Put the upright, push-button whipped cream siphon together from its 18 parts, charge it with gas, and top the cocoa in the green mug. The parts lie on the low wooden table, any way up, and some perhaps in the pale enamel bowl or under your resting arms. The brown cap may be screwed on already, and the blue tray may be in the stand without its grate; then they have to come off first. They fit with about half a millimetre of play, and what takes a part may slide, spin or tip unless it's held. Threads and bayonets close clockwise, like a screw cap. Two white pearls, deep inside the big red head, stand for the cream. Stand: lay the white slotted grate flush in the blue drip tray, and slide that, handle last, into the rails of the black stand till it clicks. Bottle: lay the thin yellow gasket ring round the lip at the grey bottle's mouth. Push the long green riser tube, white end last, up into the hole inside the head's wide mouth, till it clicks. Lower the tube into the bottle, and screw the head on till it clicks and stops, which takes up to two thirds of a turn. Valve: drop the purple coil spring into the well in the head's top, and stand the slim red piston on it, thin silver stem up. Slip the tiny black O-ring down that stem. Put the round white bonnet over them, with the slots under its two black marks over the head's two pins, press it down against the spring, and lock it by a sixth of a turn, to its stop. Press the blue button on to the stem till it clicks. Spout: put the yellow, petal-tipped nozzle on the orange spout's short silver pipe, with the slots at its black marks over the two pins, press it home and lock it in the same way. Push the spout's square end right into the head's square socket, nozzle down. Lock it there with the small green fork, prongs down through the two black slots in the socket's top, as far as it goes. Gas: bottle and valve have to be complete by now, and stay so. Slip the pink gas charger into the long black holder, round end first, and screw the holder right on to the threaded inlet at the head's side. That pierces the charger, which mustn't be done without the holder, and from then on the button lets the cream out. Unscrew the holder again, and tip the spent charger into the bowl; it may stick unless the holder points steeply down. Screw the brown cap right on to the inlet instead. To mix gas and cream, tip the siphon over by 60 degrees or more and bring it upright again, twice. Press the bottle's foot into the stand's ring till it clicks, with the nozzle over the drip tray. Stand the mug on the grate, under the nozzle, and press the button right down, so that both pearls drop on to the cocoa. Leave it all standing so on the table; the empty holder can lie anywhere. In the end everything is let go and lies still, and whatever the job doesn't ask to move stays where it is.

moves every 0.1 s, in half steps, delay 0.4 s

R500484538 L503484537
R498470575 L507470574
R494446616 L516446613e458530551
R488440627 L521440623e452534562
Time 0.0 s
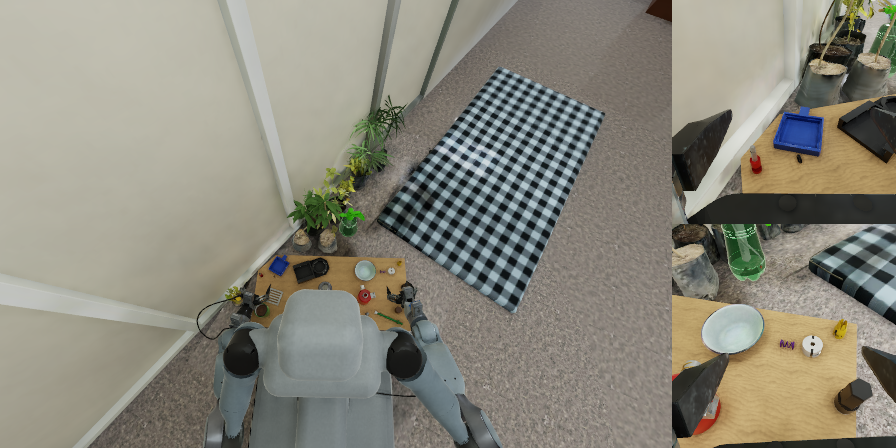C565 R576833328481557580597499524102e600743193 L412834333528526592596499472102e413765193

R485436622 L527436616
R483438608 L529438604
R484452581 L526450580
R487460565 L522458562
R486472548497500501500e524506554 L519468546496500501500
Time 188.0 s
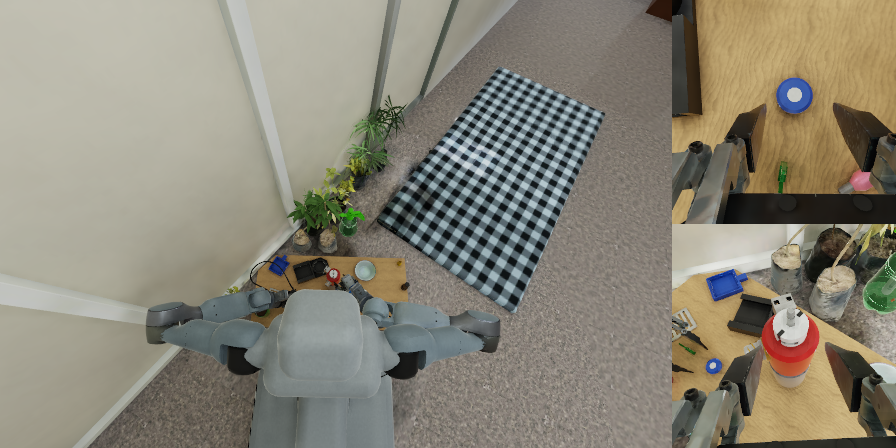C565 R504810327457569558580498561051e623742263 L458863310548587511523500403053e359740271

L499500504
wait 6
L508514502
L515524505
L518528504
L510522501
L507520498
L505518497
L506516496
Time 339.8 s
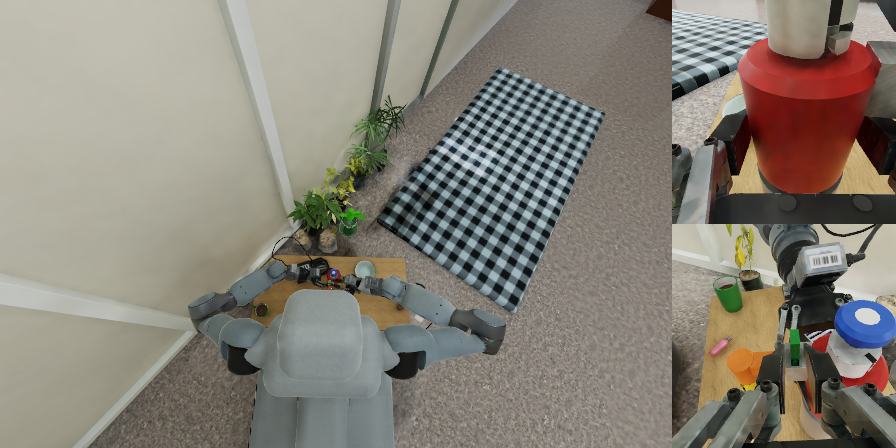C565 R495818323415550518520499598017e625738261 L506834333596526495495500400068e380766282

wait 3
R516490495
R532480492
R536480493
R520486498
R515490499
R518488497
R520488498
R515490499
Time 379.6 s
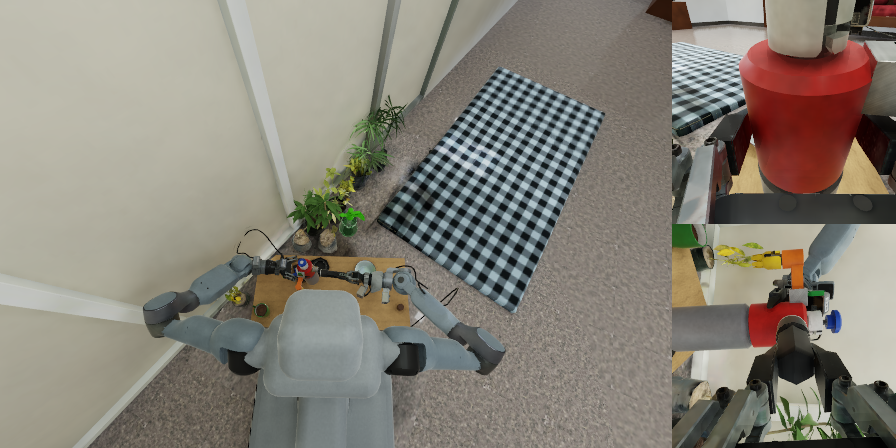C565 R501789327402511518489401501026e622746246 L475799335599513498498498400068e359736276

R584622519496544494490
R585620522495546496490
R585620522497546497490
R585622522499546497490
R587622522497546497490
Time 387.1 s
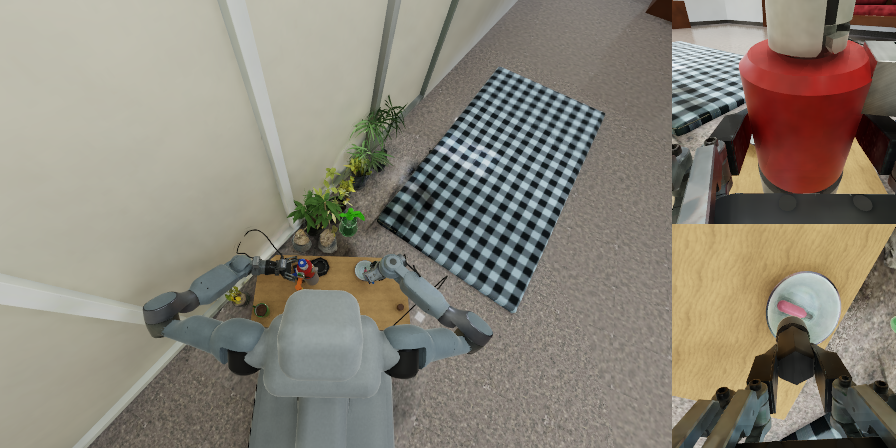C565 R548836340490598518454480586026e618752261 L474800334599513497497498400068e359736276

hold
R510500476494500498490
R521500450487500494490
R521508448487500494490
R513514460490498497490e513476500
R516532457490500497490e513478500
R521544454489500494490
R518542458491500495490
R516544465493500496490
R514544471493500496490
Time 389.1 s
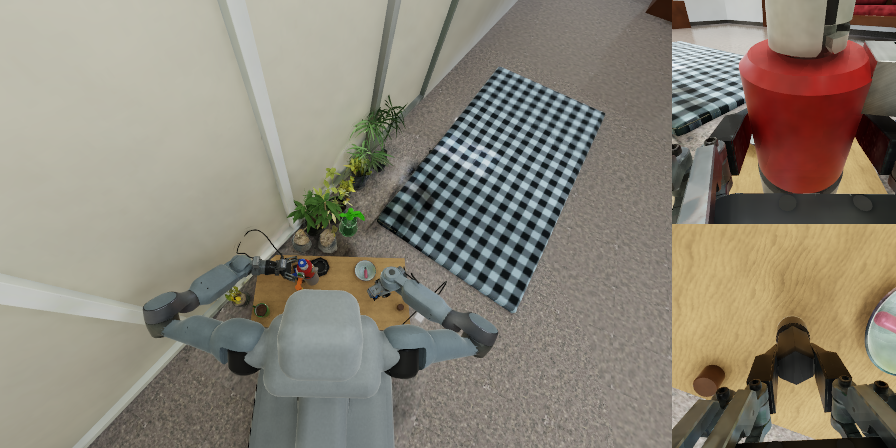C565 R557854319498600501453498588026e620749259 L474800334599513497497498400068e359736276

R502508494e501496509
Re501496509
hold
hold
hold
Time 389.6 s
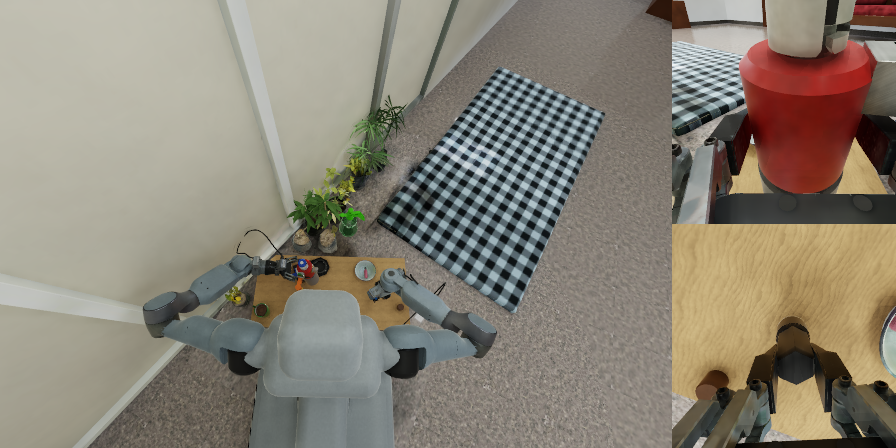C565 R558857317498600499453500588026e620749259 L474800334599513497497498400068e359736276

R500508500496500505490
R498514499492500510490
R501516504492502512490
R503514505494502511490
R503514505498502506490
R501514503
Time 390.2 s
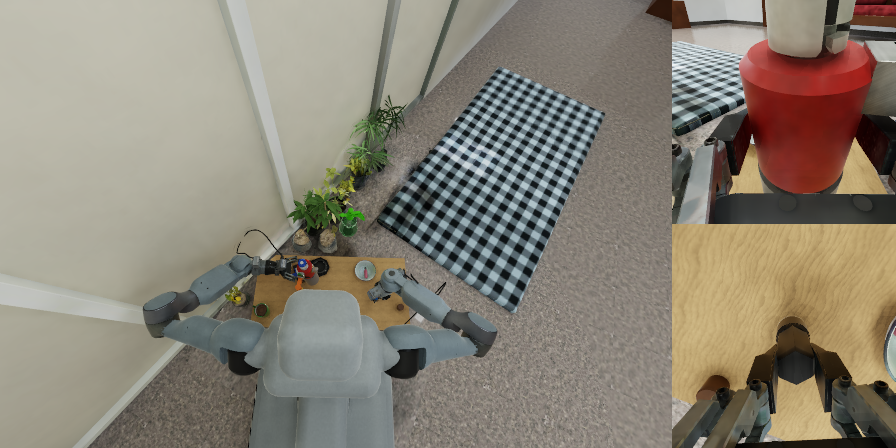C565 R557859316494600496452501588026e620749260 L474800334599513497497498400068e359736276

R500512500499500504490
R500506500
R500504500
R501504498
R501504498
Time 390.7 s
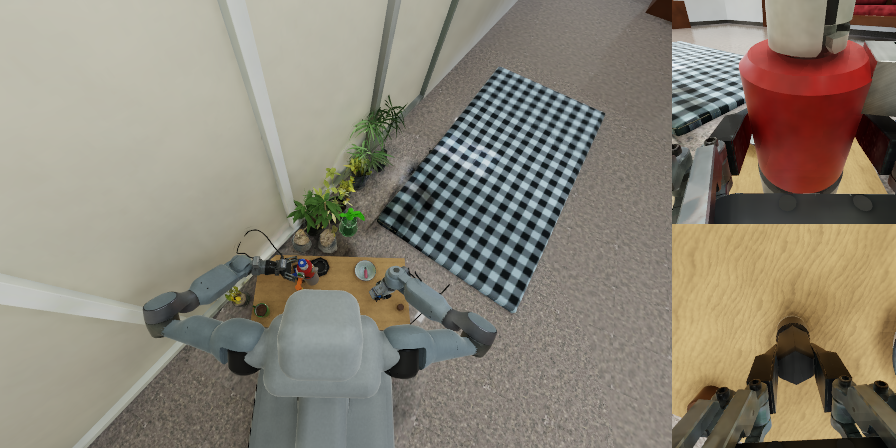C565 R557862317489599494452500588026e620749260 L474800334599513497497498400068e359736276

R501504498
R501504498
R501504498
R501504498
R501504498
R501504498
R500504500
R501504498
R501504498
R501504498500502500532
R501504498500502500532
R501504498500500500528
R500502500500500500510
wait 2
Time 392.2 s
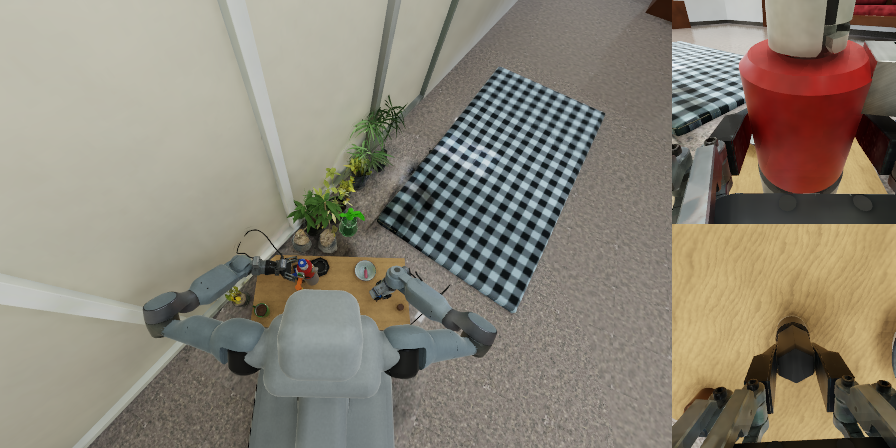C565 R557862316488599494453500588047e620749260 L474800334599513497497498400068e359736276

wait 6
R503470503
R507442504
R515426507503500499492
R523426501503498497492
R533448488503498497494
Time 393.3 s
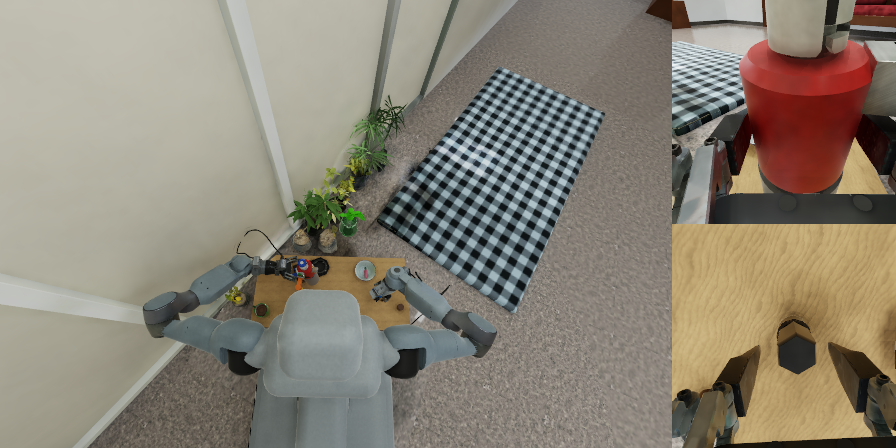C565 R558861316488599493453501588056e621747259 L474800334599513497497498400068e359736276

R541470484503500497500
R542490476501500496500
R537498478503500497500
R532504479503500497500
R532508479
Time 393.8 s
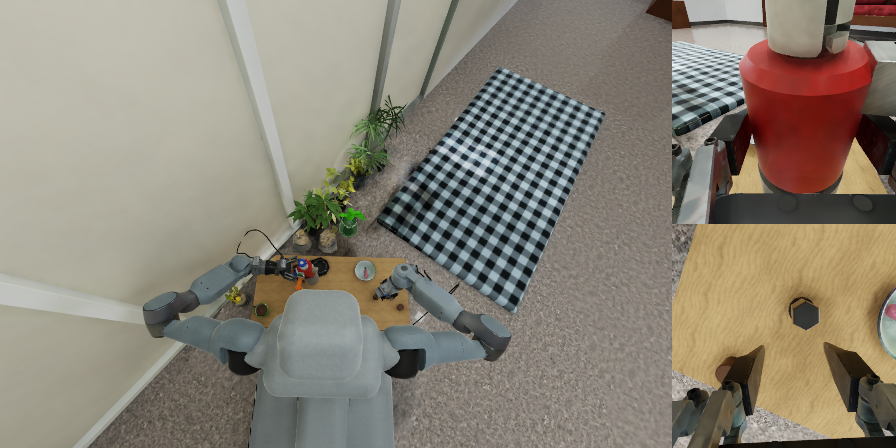C565 R565847314491599495453501588049e626737256 L474800334599513497497498400068e359736276

R540518473501498496500
R552528469502500494500
R549536468500500494500
R540536473
R530532478499500496500
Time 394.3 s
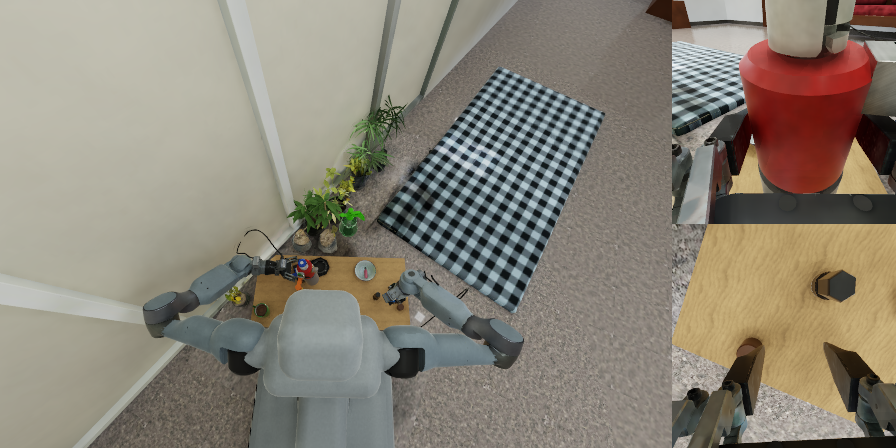C565 R574849310494600498453499588049e628729252 L474800334599513497497498400068e359736276

R528526484
R515518486
R512514489
R511514491501500498500
R513514492
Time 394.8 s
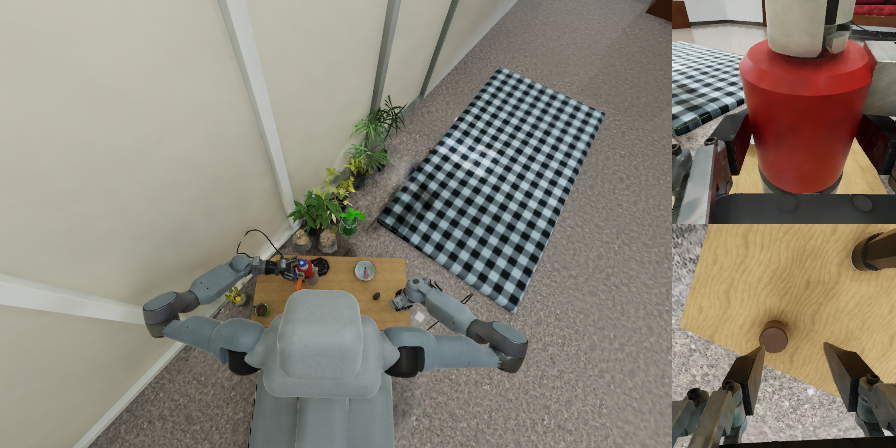C565 R583857305498600499453500588049e629726250 L474800334599513497497498400068e359736276

R509512492
R509512492
R507512492
R506510494501498498500
R501504496
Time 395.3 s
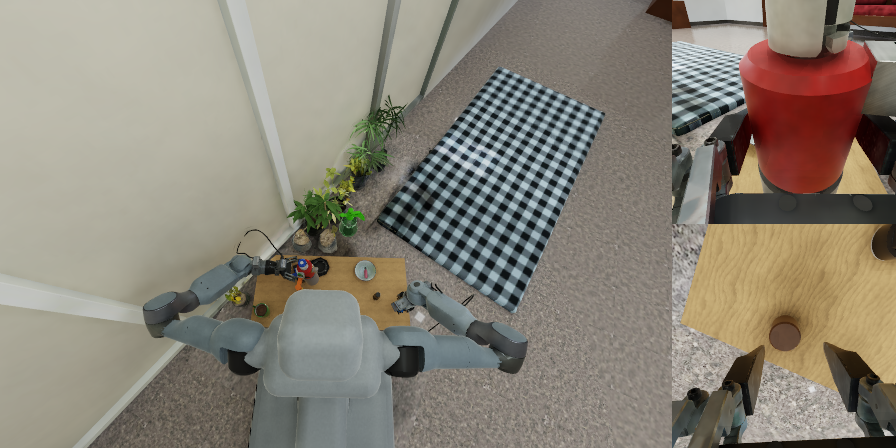C565 R586860304499600499453500588049e629726249 L474800334599513497497498400068e359736276

R499502497
hold
hold
hold
hold
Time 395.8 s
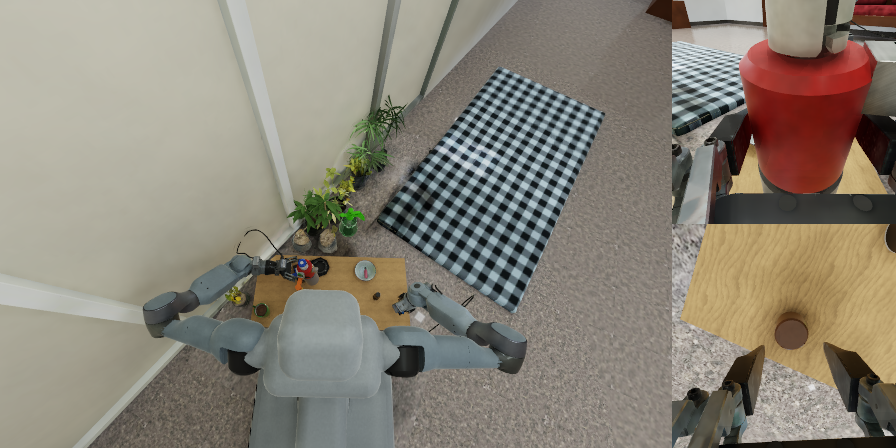C565 R588861303500600500452500588049e629727249 L474800334599513497497498400068e359736276

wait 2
R499516497
R499530497
R501534496
R505522497
R504518499
R503516499
R500516500
R503516499
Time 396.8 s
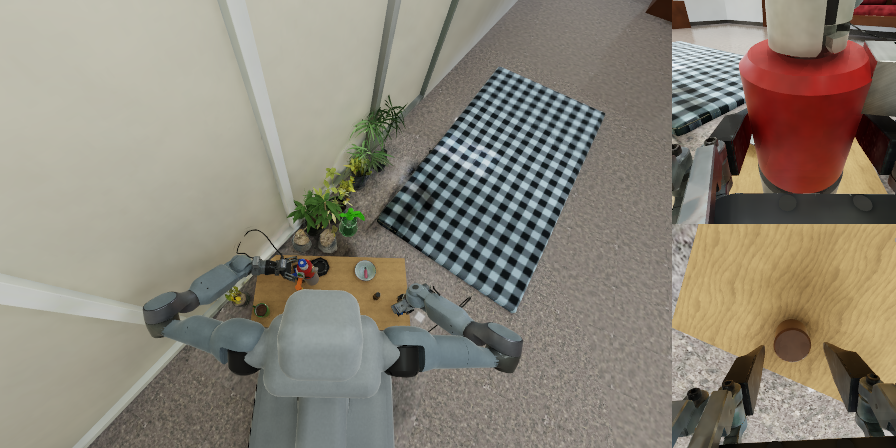C565 R587867303499600500452500588049e628730250 L474800334599513497497498400068e359736276

R502516501
R503516499
R502510501
R503504499500502500460
R502500501500500500460
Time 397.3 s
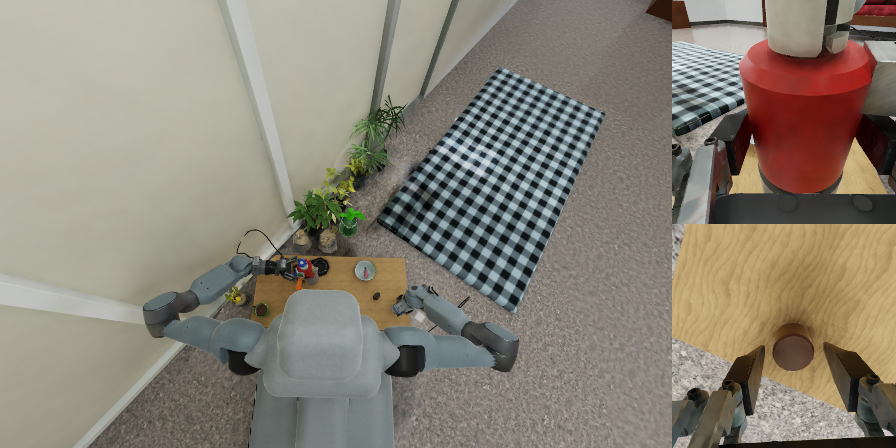C565 R587871303500600500452500588049e627733250 L474800334599513497497498400068e359736276

R502500501500500500461
R502500501500500500468
R504500501500500500468
R502500501500500500468
hold
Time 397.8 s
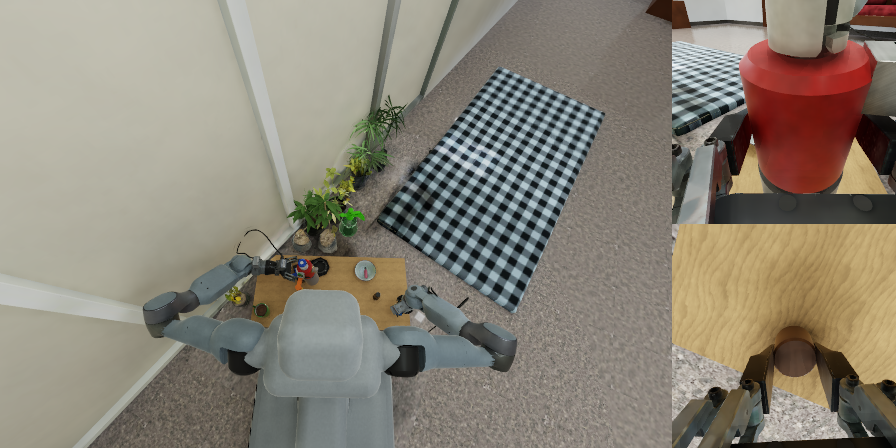C565 R587872302499600499452500588032e627734250 L474800334599513497497498400068e359736276

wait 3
R499468508 L515498499
R496436518 L530494497501500498490
R475414557 L534490492
R456412589 L530492493
R437408602 L530494493499500497490
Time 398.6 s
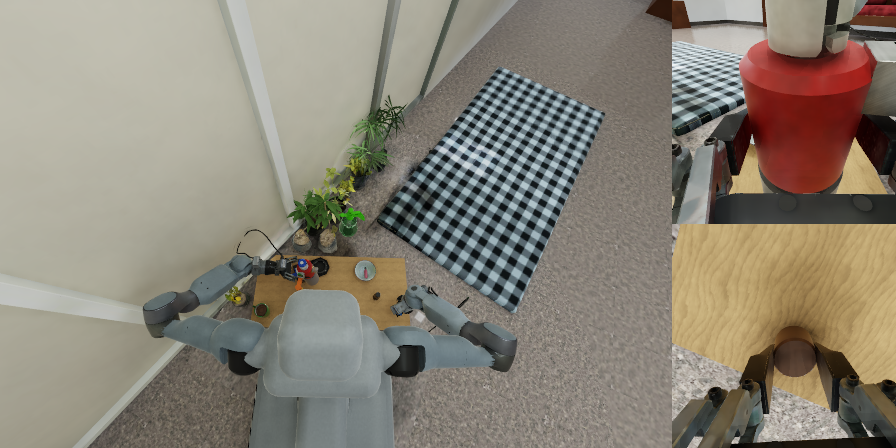C565 R587871302499600498452501588033e627734251 L475800334599514498498498400068e359736276

R433408596 L536492493e508522496
R424406584 L524494491e506518494
R421406579 L509496497
R420412571506478513490
R423418563511458523490
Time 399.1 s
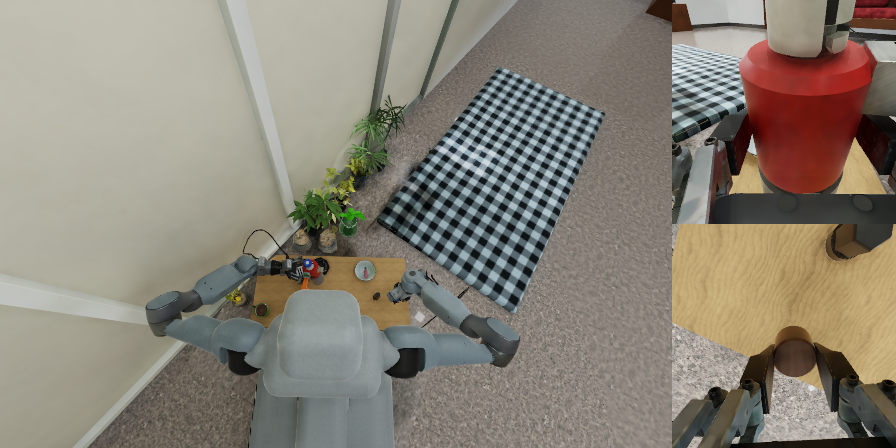C565 R578850318500600498452502588032e627734255 L483798333599512498498498400068e360738277

R435426550515448526490
R438430543518444529490
R440434535520444528490
R441436533523444526490
R438438528525444525490
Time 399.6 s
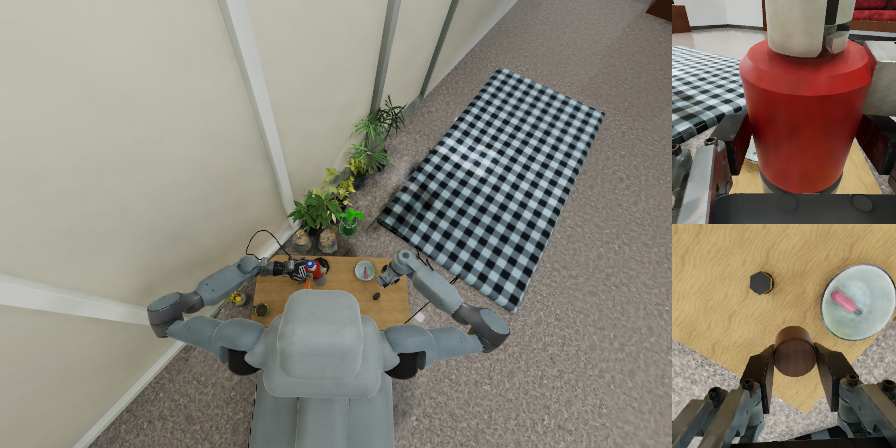C565 R558830333487599502432490573032e625738262 L484797333599511497498498400068e360740276

R441440527530446525490
R439442520532448525490 Le501510490
R441446514534448526490 Le501510490
R440448510537450523490e522396524
R444452503541448522490e516410522
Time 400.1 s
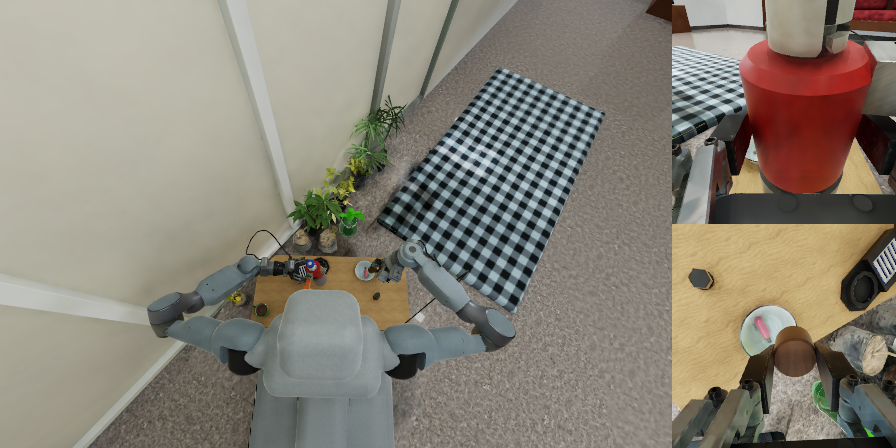C565 R542815340460591508412459525033e626732263 L484797333599511497498498400068e361740276

R438450497545446523490
R439454493546450521490
R440460491546456521490
R441464487548460522490
R445468482550464521490
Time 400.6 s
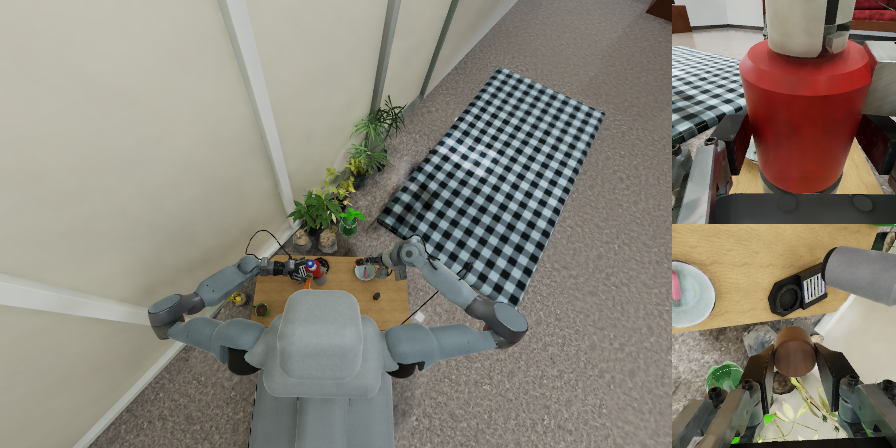C565 R526802343437576514424443468033e629721264 L484797333599512497498498400068e361741275

R448474479550466521490
R450478473553468519490
R452484472555470518490
R455488464557474519490 Le502508492
R457492463556476521490 Le501510490
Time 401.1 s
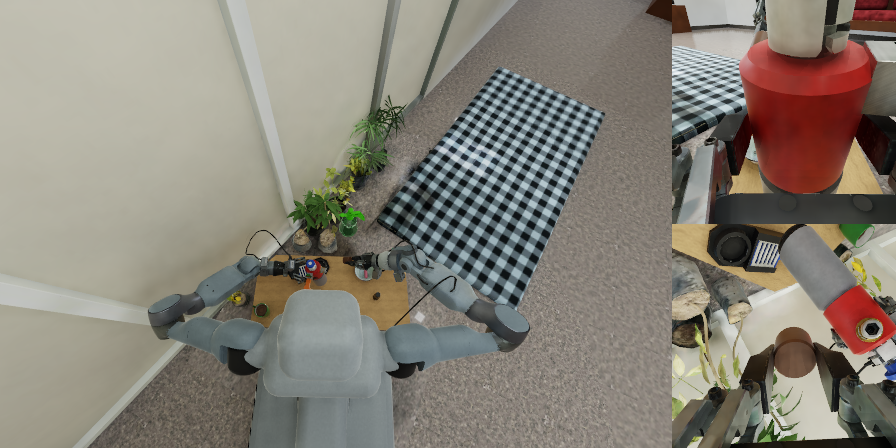C565 R511792341418554519454458421033e629721263 L484797333599512497498498400068e361742275

R465500459555482518490
R471504461555486518490
R476506463544490514490
R482508471532492511490
R492504485517496506490
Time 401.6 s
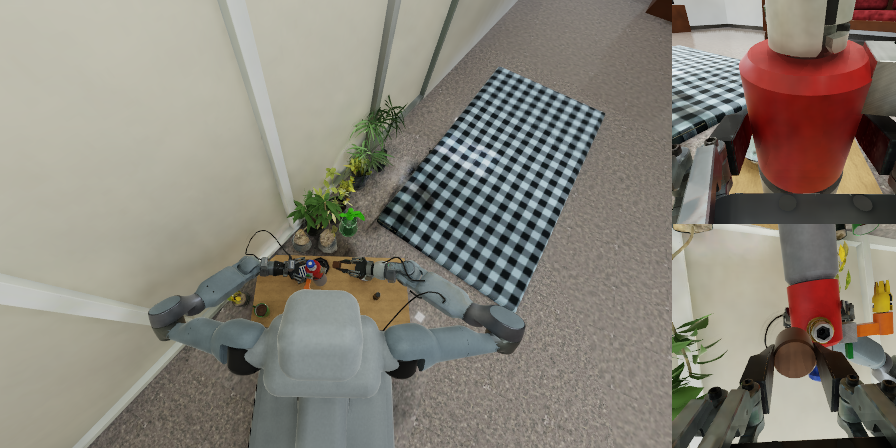C565 R500787334407528521479503402032e629724262 L484797333599511497498498400068e361742274

R499504496
hold
hold
hold
R497504503
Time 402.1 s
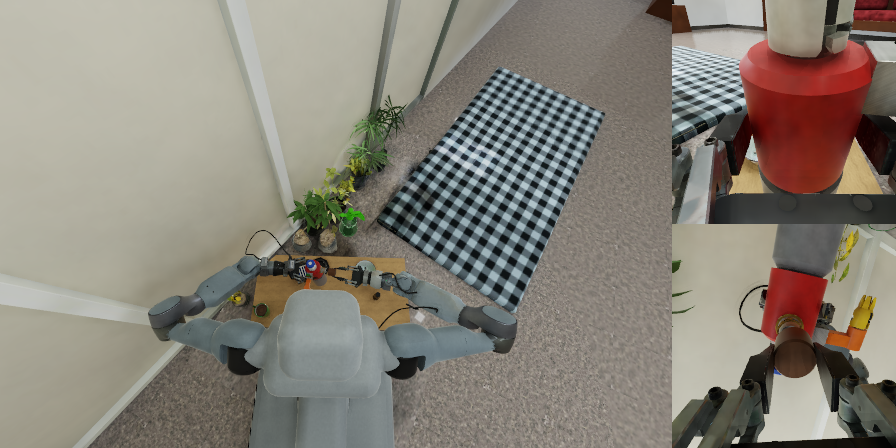C565 R496788328403515521484526405032e628729263 L484797333599512497498498400068e361743274

R492506506
R487508506498500499490
R490508505
R495504503
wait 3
R499498502
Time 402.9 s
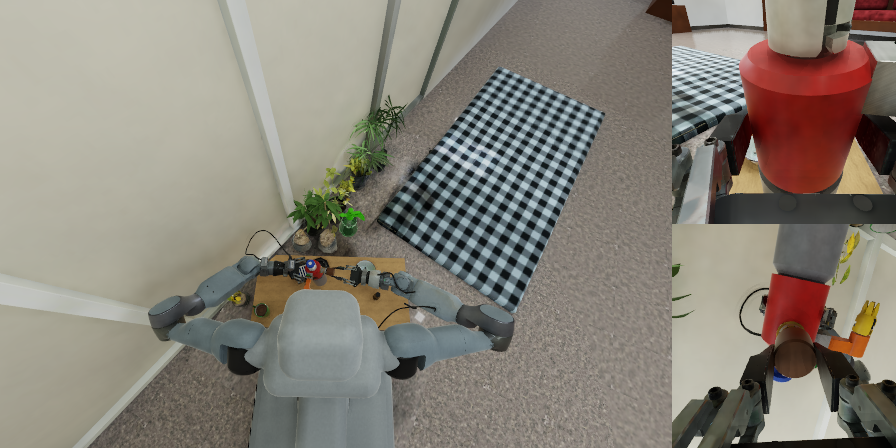C565 R495790329403516521484525405032e627731264 L484797333599512497498498400068e361743274

R497498503
R492498504
R489498503
R486500504
R484500503
R485500501
R485500501
R487498500 L503496497
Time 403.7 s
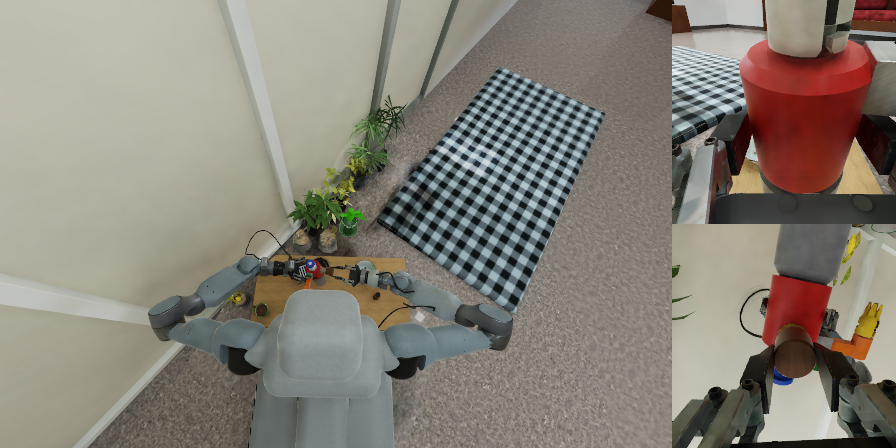C565 R493790330404516521483525405032e626732265 L484797333599512497498498400068e361743274

R490496497e497510497 L506496496
R494496498e497508495 L506494494
R494496498 L506494494
R494496498 L506494494
R494496498 L506494494
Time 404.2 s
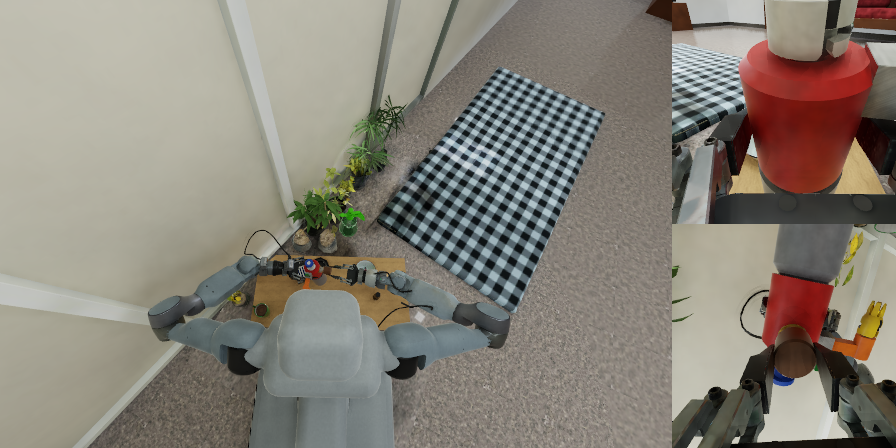C565 R491791331404516521483525405032e626733266 L483798334599512498498498400068e361742274

R494496498 L506494494
R494496498 L506494494
R494496498 L506494494
R494496498 L506494494
R494496498 L508494496
R494496498 L508492496
R494496498 L506492494
R499494497 L506494494
R504492495 L508494496
R504490495 L506494496
R504490495 L505494497
R501492498 L503496499
R497496501
R495496503493502502490
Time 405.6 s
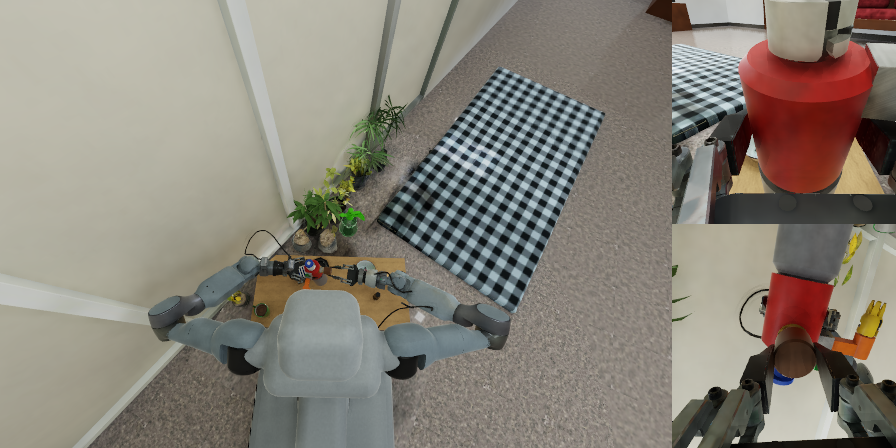C565 R492790330404516521483525405032e626733265 L484798333599512498498498400068e361743274

R493496502486502504490
R491498501482502505490
R489498503477502505490
R494500500486502504490e497512495
Re498510493
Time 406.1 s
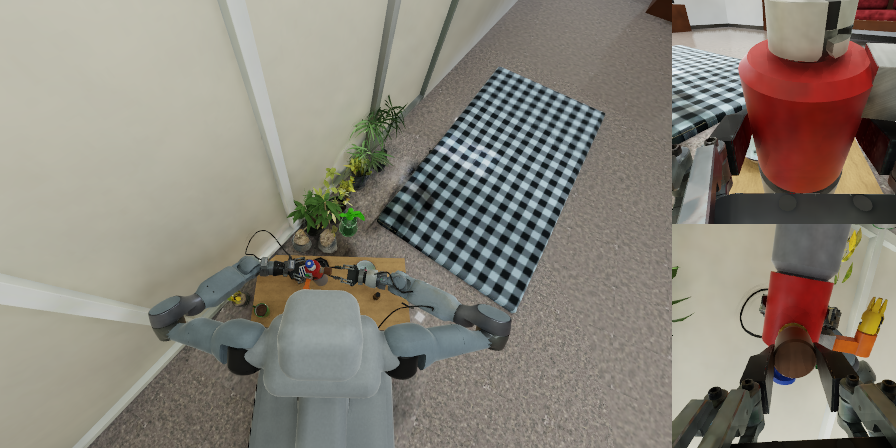C565 R491790330404516521482520404032e626733265 L484798333599512497498498400068e361743274

hold
hold
hold
R498498499499500496490
R496498499500502494490
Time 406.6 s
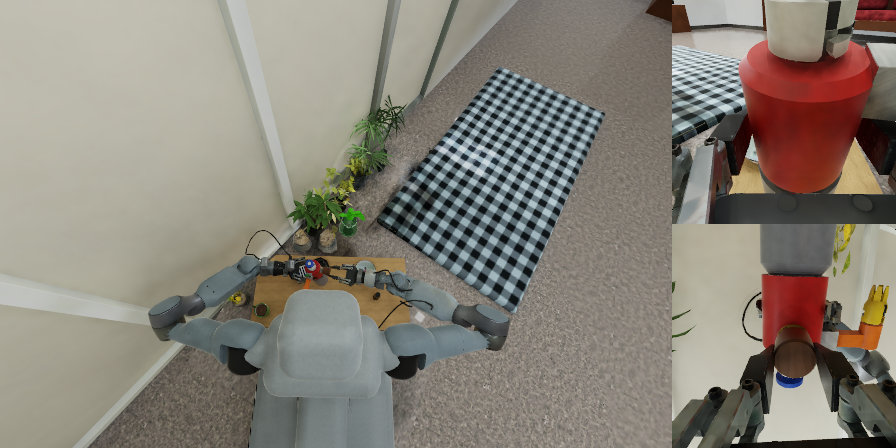C565 R490790330404516521480510402032e626735265 L484798333599512497498498400068e361743274

R493498502
R489500503
R489500503
R491498501 L503498499
R494496500 L505496497
R494496498 L505494497
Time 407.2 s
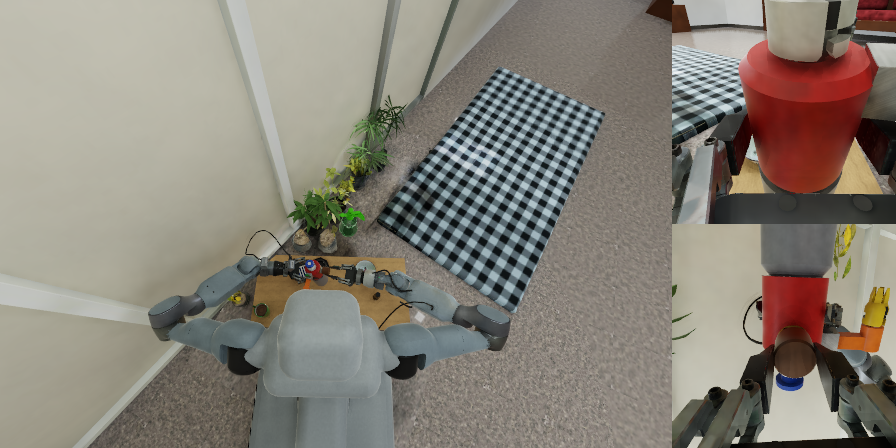C565 R489790330404519522479510403032e626734265 L483798333599512498498498400068e361743274

R494496498 L506494496
R494496498 L506494496
R494496498 L506494496
R494496498 L506494496
R494496498 L506494496
R494496498 L506494496
R494496498 L506494496
R494496498 L506494496
R494496498 L506494496
R494496498 L506494496
R494496498466506508504 L506494496
R495496496432512516500 L508494496
R495496496423514517500 L506494496
R495496496423514517500 L506496494
R497496497421514516500 L506496494
R497496497420514518500 L506496494
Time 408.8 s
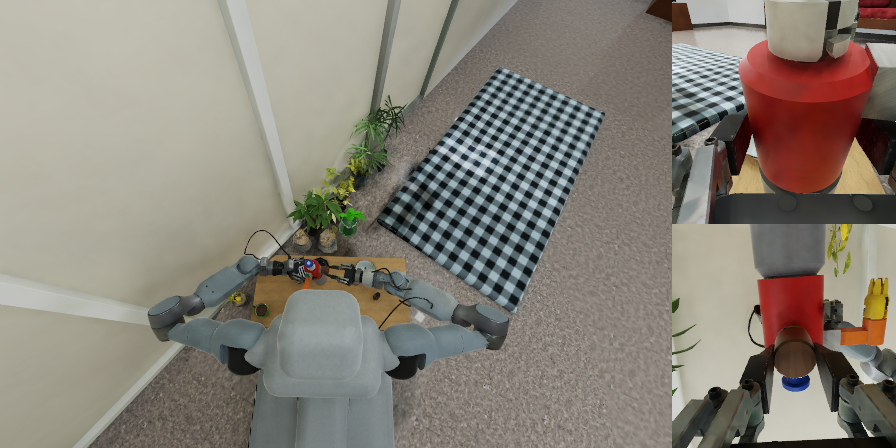C565 R488790331404519522475485404033e625735265 L483798334599512498498498400068e361742274

R497496497423514517500e497512489 L506496496
R499498497423514517500e497512489 L506496496
R498498499423516517500 L505498497
R498498499421516516500 L503498497
R498500499421514516500
